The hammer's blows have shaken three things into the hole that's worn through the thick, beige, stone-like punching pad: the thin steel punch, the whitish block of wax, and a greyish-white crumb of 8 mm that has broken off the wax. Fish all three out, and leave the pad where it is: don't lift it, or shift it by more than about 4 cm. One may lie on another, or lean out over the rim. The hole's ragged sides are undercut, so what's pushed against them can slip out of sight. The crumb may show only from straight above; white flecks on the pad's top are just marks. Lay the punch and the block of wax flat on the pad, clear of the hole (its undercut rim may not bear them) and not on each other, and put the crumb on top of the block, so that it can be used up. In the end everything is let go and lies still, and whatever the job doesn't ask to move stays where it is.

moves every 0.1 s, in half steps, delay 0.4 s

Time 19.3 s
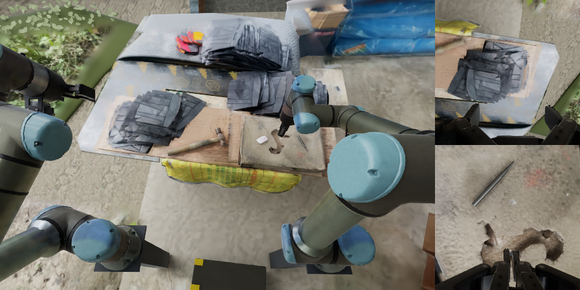C560 R574719393500600500453500412006 L397634369500588547400499501088

R455532497
R483528498
R492522496
R500514497
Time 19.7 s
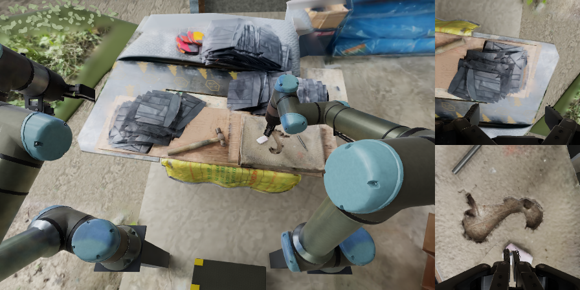C560 R557719392500600500453500412006 L397634369500588547400499501088

R500514500
R500508500
R500506500
R500502497500500500514
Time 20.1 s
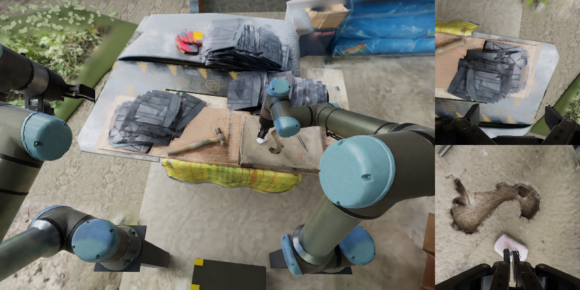C560 R554723392500600500453500412006 L397634369500588547400499501088

R500502497500500500511
R500502497500500500511
hold
hold
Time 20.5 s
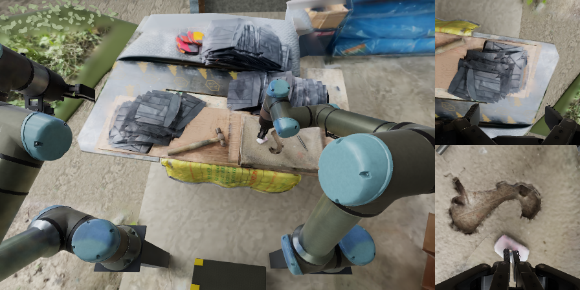C560 R554724392500600500453500412006 L397634369500588547400499501088

hold
hold
R500486500
R500472500
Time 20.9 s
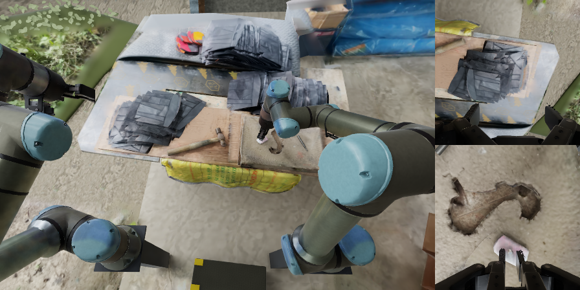C560 R554724392500600500453500412017 L397634369500588547400499501088

R500448503500500500540
R498436504500500500540
R494422505500500500540
R489416506500500500540
R486424508500500500540
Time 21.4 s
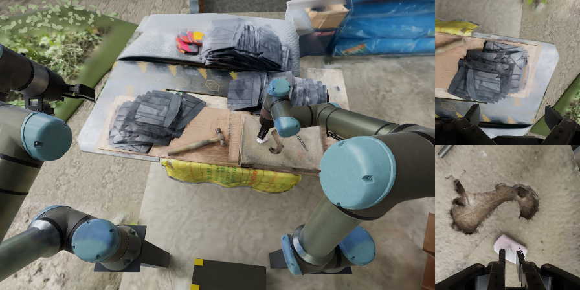C560 R554720391500600500453500412017 L397634369500588547400499501088

R486438508500500500532
R491468505500500500520
R497486502500500500507
hold
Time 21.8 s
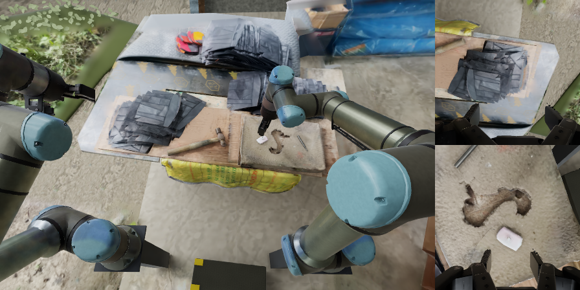C560 R553705392500600500453500412068 L397634369500588547400499501088

hold
hold
hold
hold
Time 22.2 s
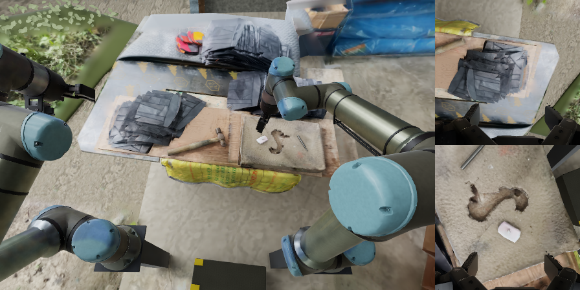C560 R552702393500600500453500412087 L397634369500588547400499501088

hold
hold
hold
hold
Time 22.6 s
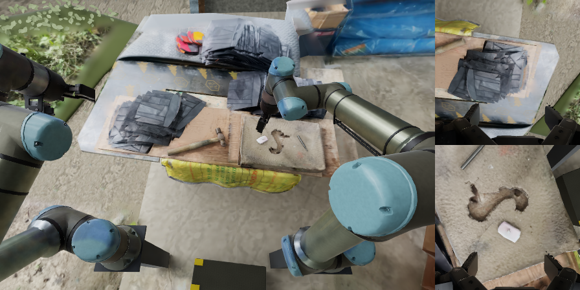C560 R552701393500600500453500412087 L397634369500588547400499501088

hold
hold
hold
hold
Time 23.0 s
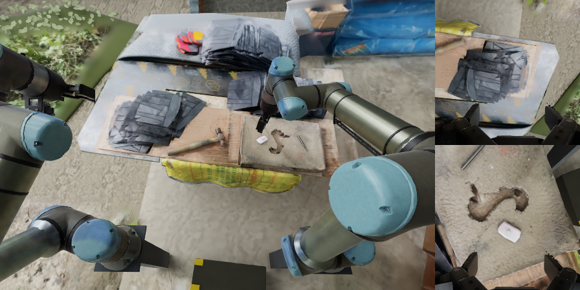C560 R552701393500600500453500412087 L397634369500588547400499501088

done
